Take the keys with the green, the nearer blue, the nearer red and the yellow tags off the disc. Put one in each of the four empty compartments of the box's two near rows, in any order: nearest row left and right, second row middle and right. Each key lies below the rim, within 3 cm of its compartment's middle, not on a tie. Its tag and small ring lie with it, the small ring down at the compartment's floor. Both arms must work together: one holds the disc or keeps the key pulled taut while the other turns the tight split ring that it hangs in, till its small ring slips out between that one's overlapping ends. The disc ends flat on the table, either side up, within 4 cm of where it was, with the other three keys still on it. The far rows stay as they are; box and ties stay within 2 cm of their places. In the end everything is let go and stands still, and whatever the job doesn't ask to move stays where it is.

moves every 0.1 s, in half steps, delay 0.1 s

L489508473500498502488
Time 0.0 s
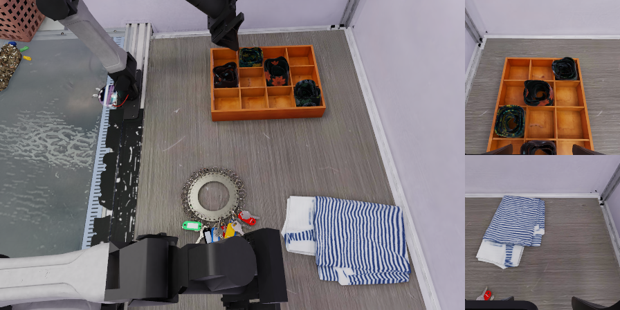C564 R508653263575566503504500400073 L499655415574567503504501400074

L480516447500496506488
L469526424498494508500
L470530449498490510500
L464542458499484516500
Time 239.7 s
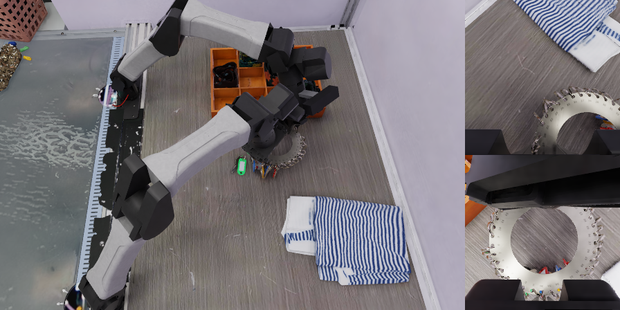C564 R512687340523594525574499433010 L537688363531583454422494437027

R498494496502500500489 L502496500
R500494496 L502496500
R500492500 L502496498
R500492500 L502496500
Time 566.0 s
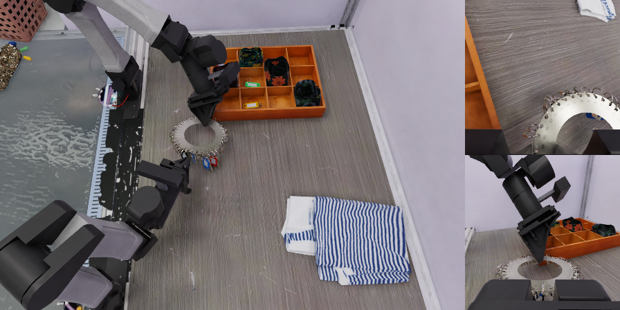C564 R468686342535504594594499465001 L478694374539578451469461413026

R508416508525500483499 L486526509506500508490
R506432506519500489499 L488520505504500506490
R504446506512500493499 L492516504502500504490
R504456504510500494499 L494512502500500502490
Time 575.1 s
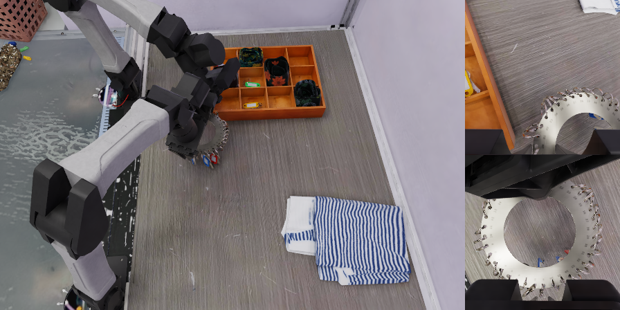C564 R467685340508597524594501465013 L479687375541585466464481409026

R500510508 L502496508506500498490
R500510510 L502496506506500498490
R501510512 L504496508506500498490
R503506514 L504496508
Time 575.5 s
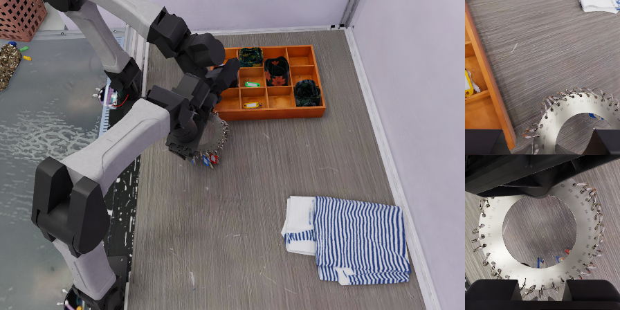C564 R466686340508597522594501465013 L479687375541585467464482409026

R505504516 L504496508
R505502516 L502496508
R503500514 L502496508
R503500512 L502496506
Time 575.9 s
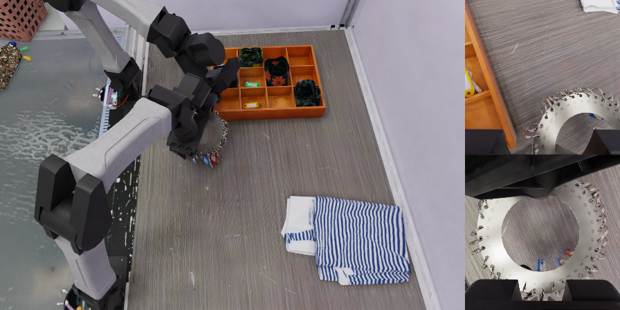C564 R466687341507597522594501465013 L479687375542585467464482409026

R504500510 L502498506
R504500510 L502498504
R504500510 L502498504
R504500510 L502498504
R504500510 L502498504
R504500508 L502498504
R502500506
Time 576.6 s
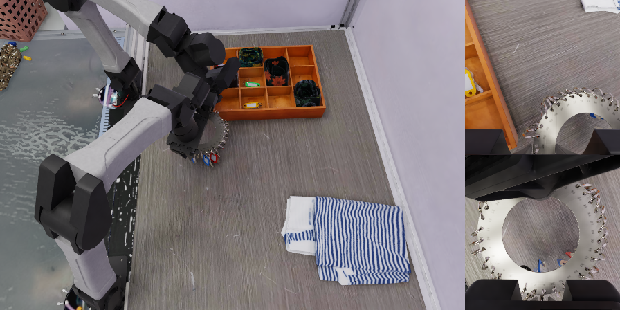C564 R467687342508597523594500465013 L479687375542585468464483408026

hold
hold
hold
hold
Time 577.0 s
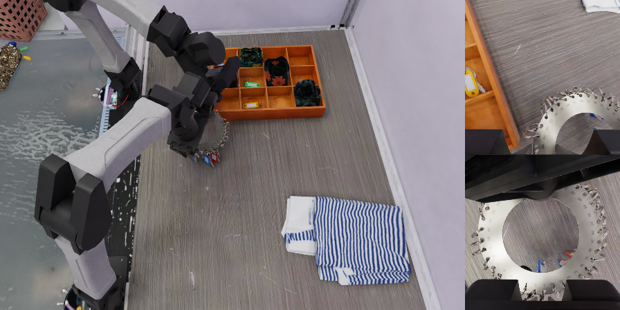C564 R467687342508597524594500465013 L479686376542585469464484408026

hold
hold
R500500500500500500487
R500500500500500500487
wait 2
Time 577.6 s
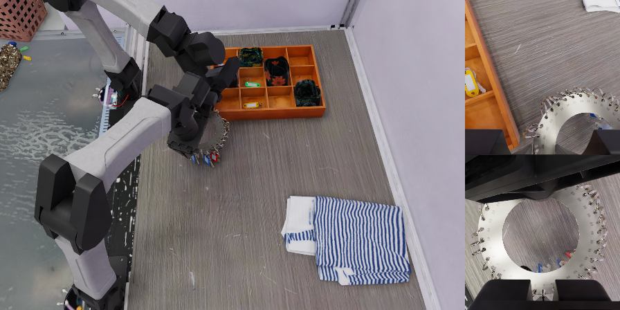C564 R467687342508597524594500465001 L479686376542585469464484408026

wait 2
R502498504502500498499 L498504502
R504496508504500498499 L494506504502500502490
R507490516514500493499 L492510504
R513484525527500489499 L490512506504500504490
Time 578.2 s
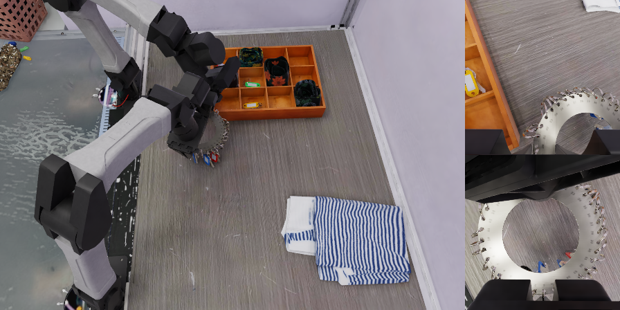C564 R467687342509597524594500466001 L479686376542585469464485408026

R515478529539500484499 L488514507504502506490
R515466531547500482499 L484516503504502508490
R517460529553500478499 L484514501502502508490
R515456529557498479499 L486514499500502506490
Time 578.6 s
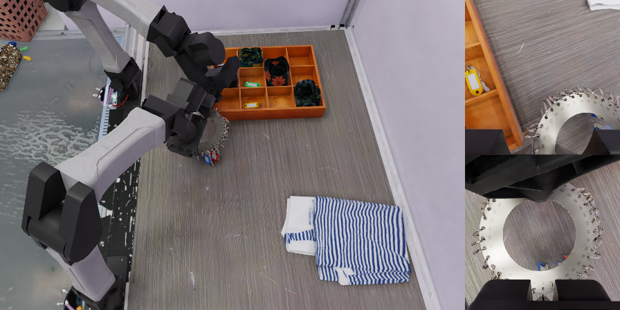C564 R467688343514593534594499465001 L479687377542586471464487408026

R514456533561498479499 L486514499500502506490
R518454533561498479499 L486514499500502506490
R520456533561498479499 L486514499500502506490
R518456533561498477499 L486514499500502506490
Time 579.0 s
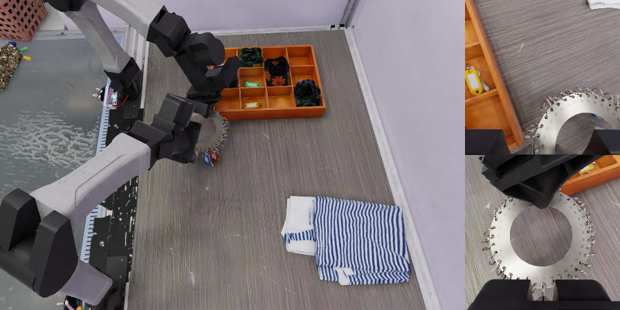C564 R467687343520584550594498466001 L479687377542586471464487408026

R518452533561498477499 L486514499500502506490
R519448531563498477499 L486514499500502506490
R519444531563498477499 L488514499500502506490
R519438529565498475499 L488512499
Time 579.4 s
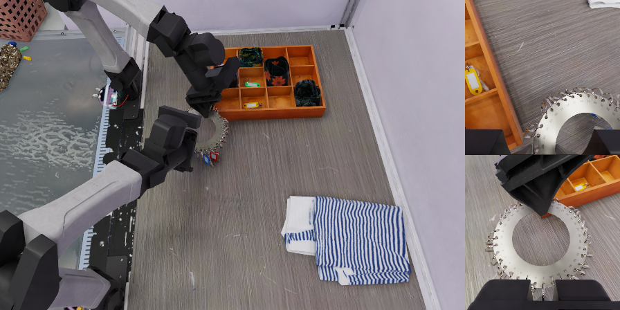C564 R467689343525569568594499466001 L478687377542586471464487408026

R519432529565500473499 L492508500
R521426529565500471499 L494508500
R521424527567500471499 L494508502
R521420525568500469499 L494506502
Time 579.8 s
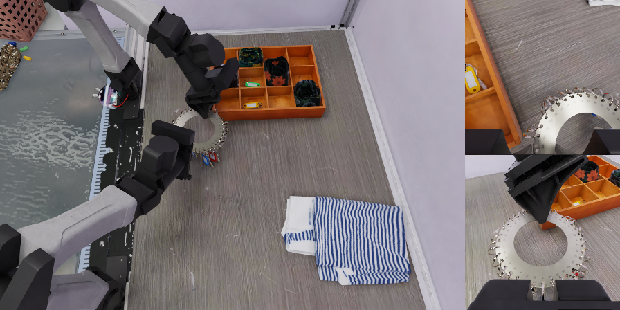C564 R466690344530552580594500465001 L478688377541586471463486408026

R519414523570500469499 L494508502
R519410519570500467499 L494508502
R517420517568500469499 L496504500
R515432513563500471499 L500502502500498500490
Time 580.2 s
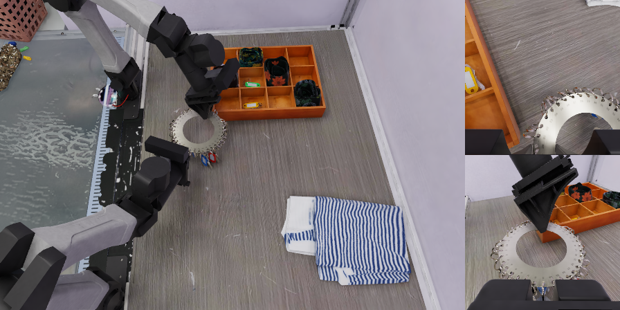C564 R466690344533532589594500465001 L478687376541586470463485408026

R514442509555500475499 L500502500
R512450505545500480499 L500500498
R510454500537502484499 L502498498
R506460498531502485499 L502498496
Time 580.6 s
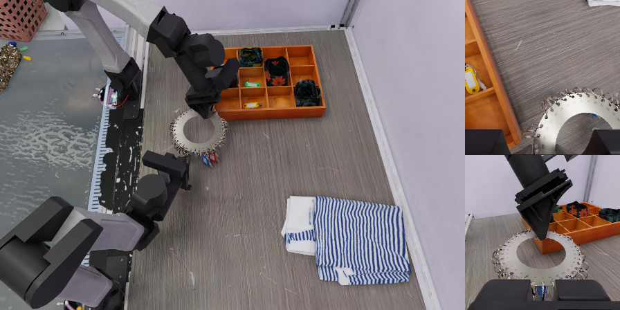C564 R467691345534515593594501465001 L478688377541586470463486408026

R506462496527502487499 L502498496498500500490
R506468496518500491499 L504496496496498498490
R504472494512500495499 L504494496
R504480492508500496499 L506494494
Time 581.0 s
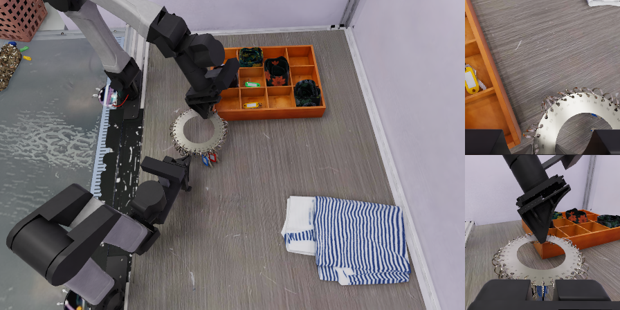C564 R467691345534509593594501465001 L478688377541586470463486408026

R502486492506502498499 L506492494
R502486492506502496499 L506492494
R502486492506502496499 L506492494
R502486492504500496499 L506492494
R502486492 L506492494
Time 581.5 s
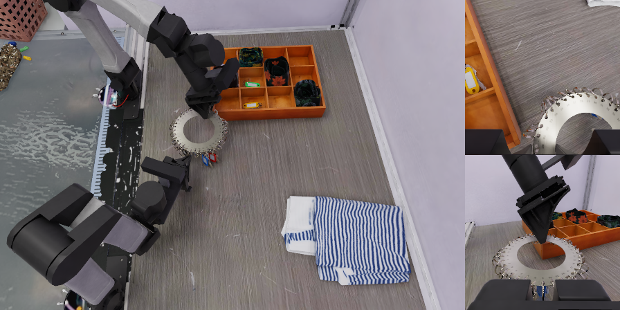C564 R467691345534508594594501465001 L478687377541586470463486408026

R502486492 L506492494
R502486492 L506492494
R502486492 L506492494
R502486492 L506492494
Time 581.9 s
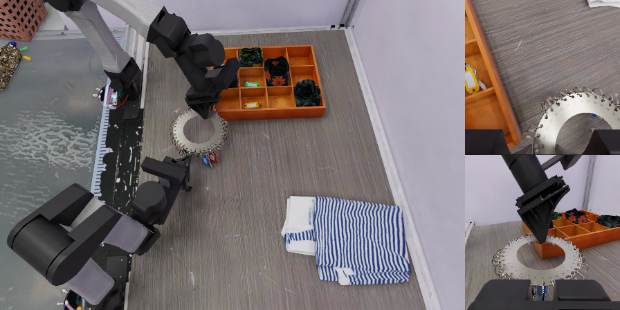C564 R467691345534508593594501465001 L478687377541586470464485408026

R502486492 L506492494
R502486492 L506494496
R500488492 L506494496
R500492496 L504498498
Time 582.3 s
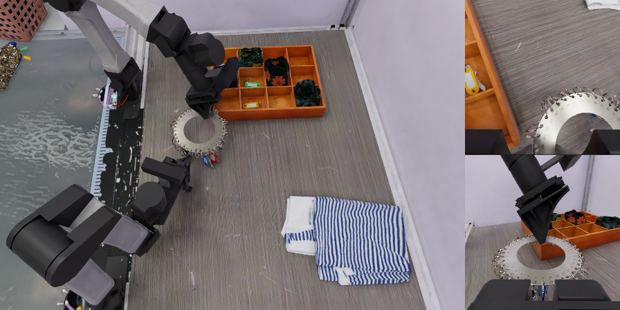C564 R467691344535507593594501465001 L478687376541586469464485408026

R498494498
hold
hold
hold
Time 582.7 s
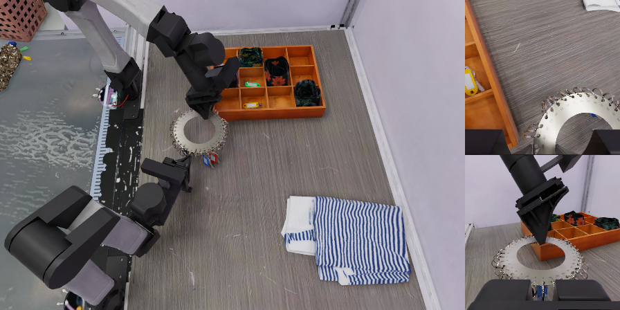C564 R467690344535507593594501465001 L478687376541585469464484408026

hold
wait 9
R502502498 L500500498498502500490
R502502496498500502499 L498498492
R504502496 L499496484494504500490
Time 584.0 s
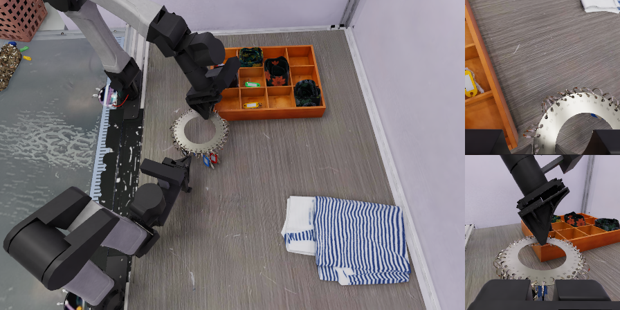C564 R467690344535506594594501465001 L479686375542585468464484408026

R504504496 L497494480492504502490
R504496498500500500499 L493500486496504504490
R504486500502500498499 L488506489498504506490
R506470502506500494499 L484512493502502508490
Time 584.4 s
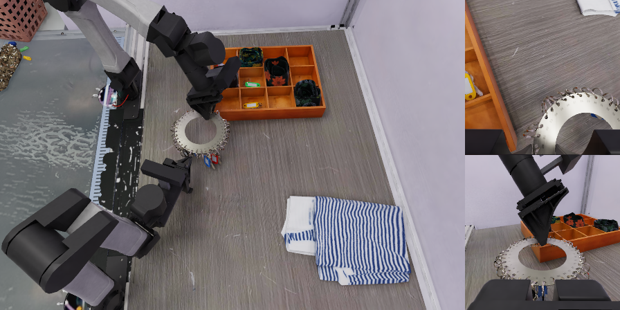C564 R468689343535506594594501465001 L480686375543584467463483409026

R510456506510500490499 L480518499506502510490
R512444509517500487499 L476524507511502513490
R514430511521500483499 L473530513515502515490
R513416513525502481499 L469534519517502515490
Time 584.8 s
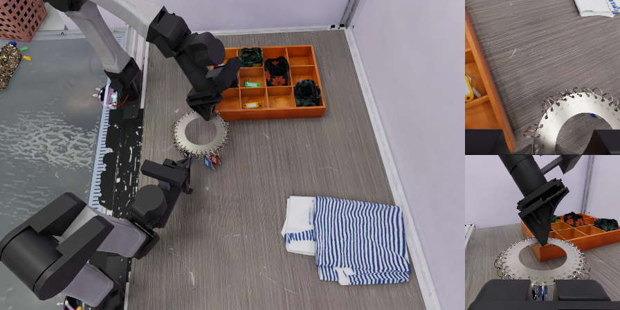C564 R468689342534507594594501465001 L480686374543584466462483409026

R515402515531502477499 L465538522521500517490
R515396515533502474499 L461548524517500521490
R517392513535502474499 L461556526513500523490
R515406513531502477499 L461558526507500522490
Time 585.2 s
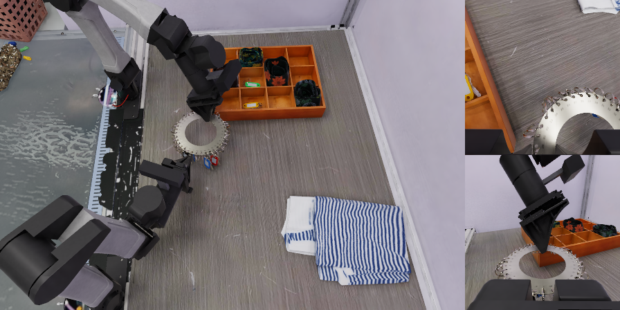C564 R468686343534504594594500466001 L480687374542585468462484409026

R515406513529502477499 L461562526503500524490
R515408513529502477499 L459562524501500524490
R516410511529502479499 L461560522499500524490
R518418511527504479499 L465558522499500522490
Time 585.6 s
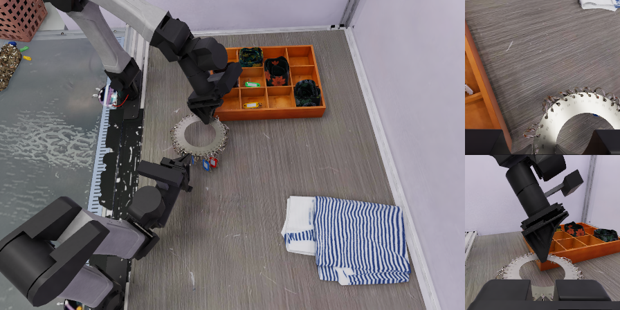C564 R468684343533501594594499467001 L479690374539585464463479410026

R518420509527504481499 L467558522499498520490
R518420509525504481499 L467558522499498520490
R518424509525504481499 L469558525501498518490
R518426509525506481499 L471552527505496518490
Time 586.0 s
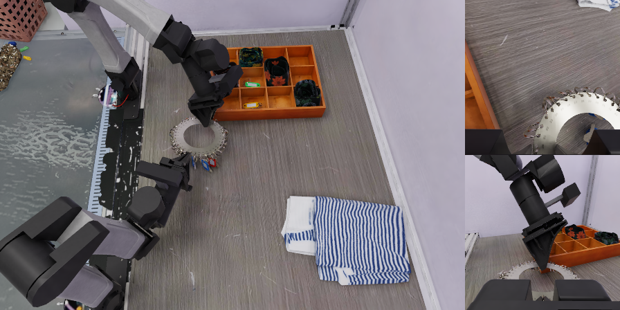C564 R468683343532499595595499468001 L478693373536582456464469412026

R518426509525506483499 L471546529511496517490
R516444507517504487499 L477534523509496512490
R514460507510504492499 L481526517508496510490
R514462507508504492499 L481524515508496510490
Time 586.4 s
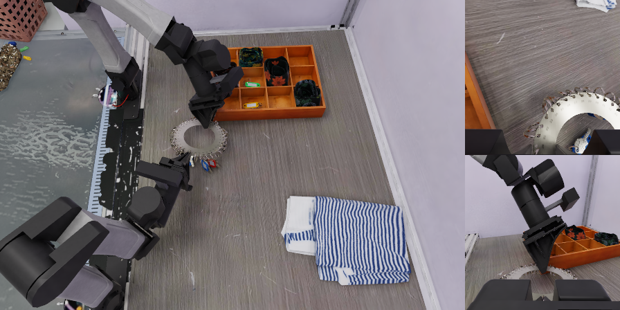C564 R468682343532499595595499468001 L478694372535581453464465414026

R512476505504506496499 L483520513506496510490
R510486502500504500499 L487516511504496508490
R510496502496504502499 L489514512504496506490
R510496502 L491514512504494506490
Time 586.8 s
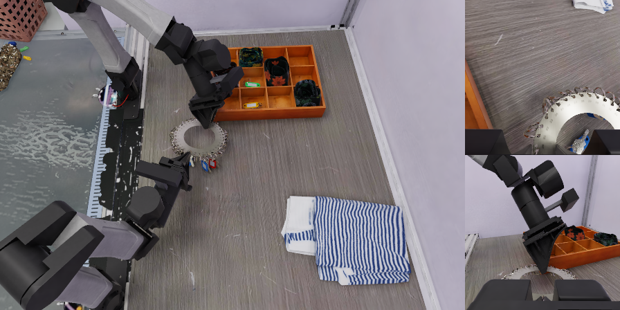C564 R468682343533499595595499467001 L478694372535580451463464414026

R510504502496504504499 L493512512504494506490
R508512502492504506499 L496508510502494504490
R508518500490504508499 L498506508502494504490
R508522500490504508499 L498504508500494502490
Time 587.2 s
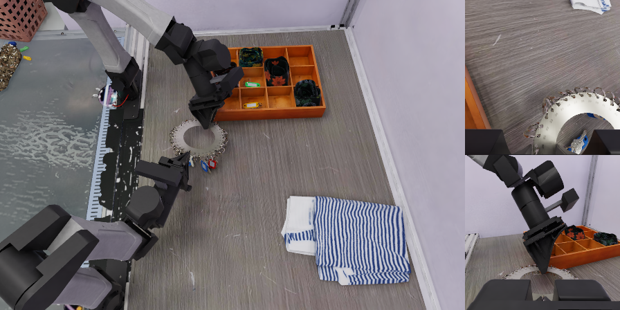C564 R468681342533500595595499467001 L478694371535580451463463415026

R506526500488504509499 L500502506500494502490
R506528498485504511499 L502498504498494502490
R506528498485504511499 L502498504498494502490
R506526498488504509499 L502498504498494502490
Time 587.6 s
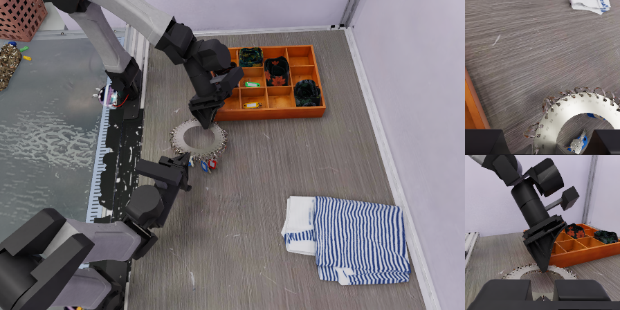C564 R467681342533502595595499467001 L478694371535579450463463415026

R506526500488504507499 L502500504498494502490
R506524500490504508499 L500500506498494502490
R508522500490504508499 L500500506
R508522500490504508499 L500500504
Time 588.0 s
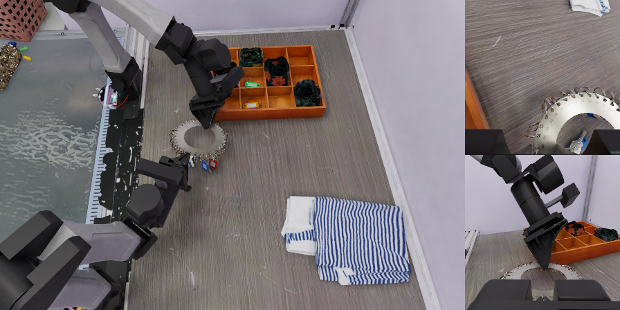C564 R467682342533504594595500467001 L479694371535579450464463415026

R506522500492504508499 L500500504
R506522500492504506499 L500500504
R506522500492504506499 L500500504
R506520500492504506499 L500500504
R506520500492504506499 L500500504
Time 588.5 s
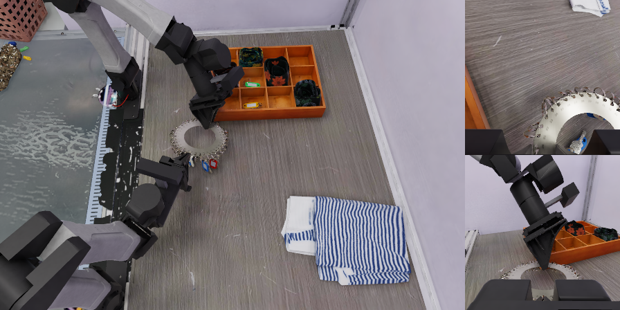C564 R467682342533504594594500467001 L479694371535579450464462415026

R506522500492504506499 L500500504
R506522500492504506499 L498502504
R504522500492504506499
R504522500492502508499
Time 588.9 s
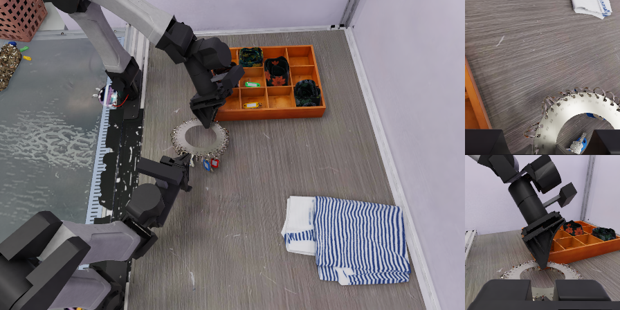C564 R468682342534504594594500466001 L479694372536579450466461414026

R502520500492502506499
R502520500492502506499
R502520500492502506499
R504520502492502506499
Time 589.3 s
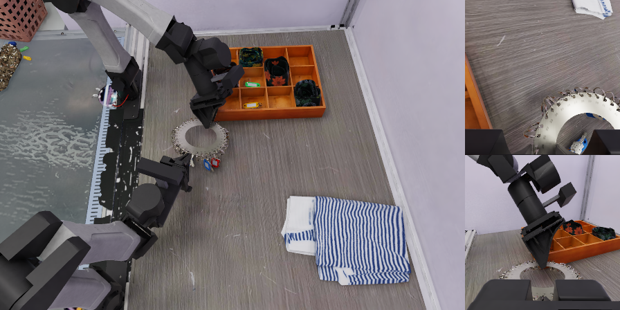C564 R468682342534504594594500466001 L479694372536579450466461414026

R504520502492502506499
R502518502494502506499
R502518502494502506499
R502518500494502506499
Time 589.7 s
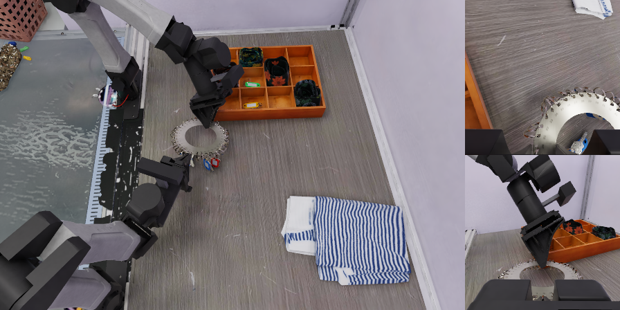C564 R468682342534505594594500466001 L479694372536579450466462414026

R502518500494502506499
R502518502494502506499
R500510492494502506514
R497502484494502506512
R492494468484504509510
R486494455475506513500
R485508441465510518500
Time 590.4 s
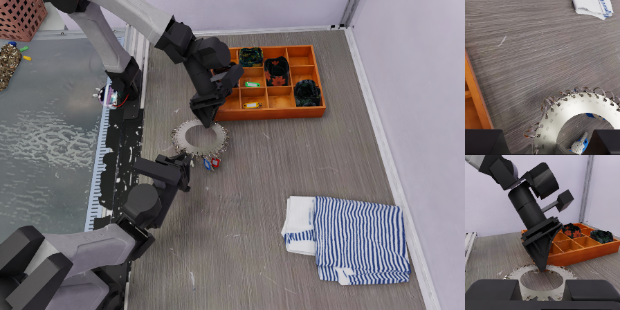C564 R467677340535504594594499465012 L479694372537579451466462414026

R487526435457512524500
R500542422452520532500 L501490486506502500490
R508550408452526536500 L501478474512502499490
R508554414456526534500 L503472470512502497490
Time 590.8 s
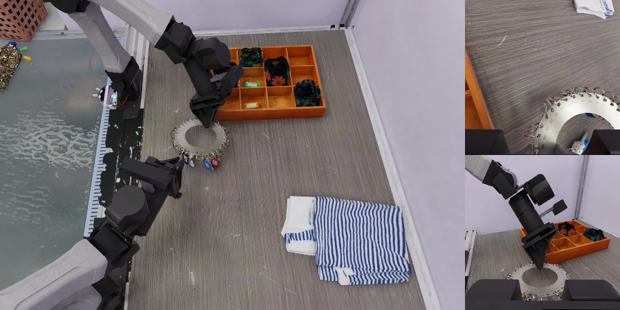C564 R466670331539512591592500461012 L478694372536580452466464413026

R506552412458526536500 L514462467512500495490
R504544408460526536500 L517462469514496495490
R504536416466524532500 L517468475514494497490
R500524414469524531500 L513474469516494499490
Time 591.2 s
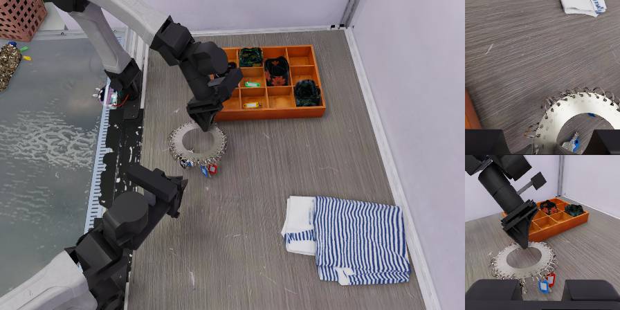C564 R468671318548529583586504449012 L479688366538581456461471413026

R498524410469524531500 L511480469518494501490
R498522420471520529500 L509486472516494503490
R494516418473520529500 L514490461512494501490
R490514415473518531500 L516496451508494500490
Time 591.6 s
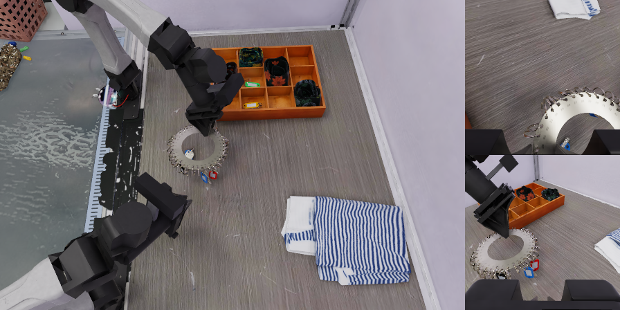C564 R471670306556542571577506436012 L479684360539584461459478411026

R490512423475516529500 L516500451506494500490
R488508421475518529500 L517498441504496500490
R486512419475518531500 L521496439504494500490
R487512425477516529500 L523494443502494498490
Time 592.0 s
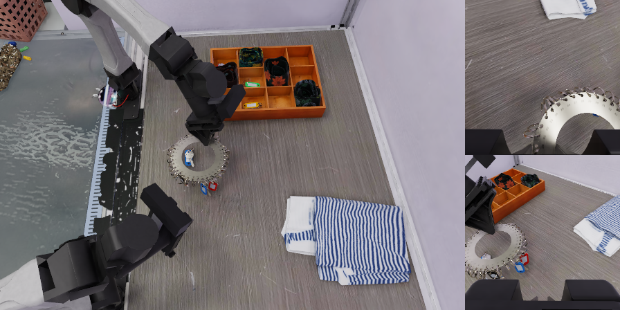C564 R472668294560553560568506427012 L480685352538585464459481411026

R488510423477516529500 L521496437502494498490
R486506421477516531500 L521496437502494498490
R487504429481514529500 L521498441
R487500427481516529500 L521498437502496498490
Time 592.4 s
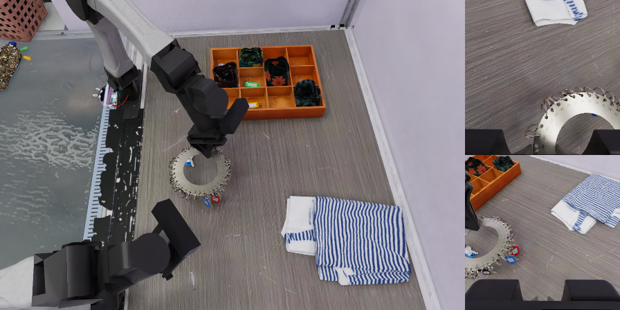C564 R474666281561565546557505418012 L482684343538586466459483411026

R486500423479516529500 L519498435
R485502431481514527500 L519498441
R487498427481516527500 L517498437502496498490
R488498421479518529500 L517500437504496500490
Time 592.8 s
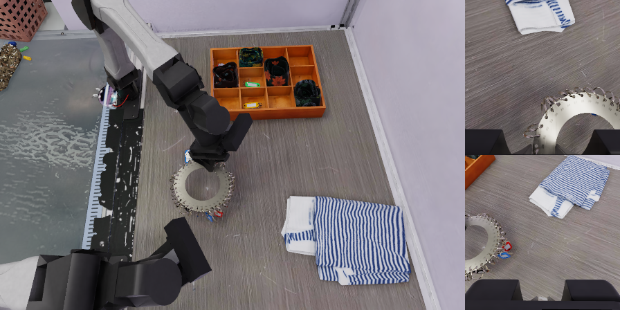C564 R475664270558574534548504412012 L483684333539586466458484411026

R491498426481516525500 L519500441504496498490
R488502451485510519500 L517508443
R483508477491502516500 L514514449506496498490
R482508491493500512500 L513526473506496500490
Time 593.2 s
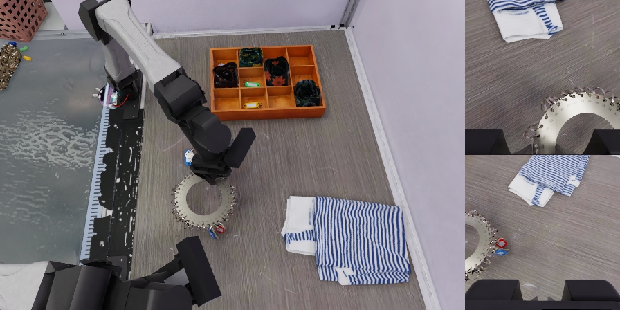C564 R475663261555580525540501408012 L485684324539586467457485411026

R488504491496500510500 L512536497506496498490
R492504492496502508500 L509542520506496498490
R494502494496502508500 L509548526504496498490
R494502494496502508500 L513542527502496496490
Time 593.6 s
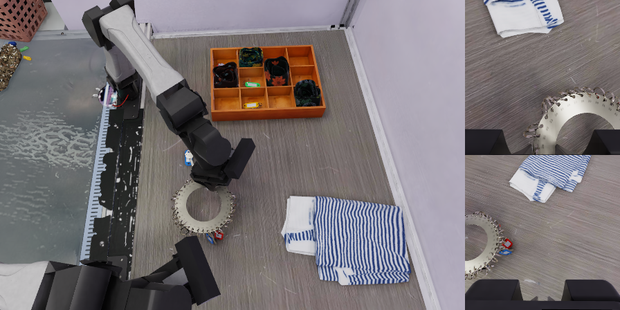C564 R474663260553581525541501409012 L484689324537588470457488410026

R494502494496502508500 L521530525500498492490
R494502494498502506500 L525520519497498488490
R496502494498502506500 L523526525501500488490
R496502496498502506500 L517536531504500490490
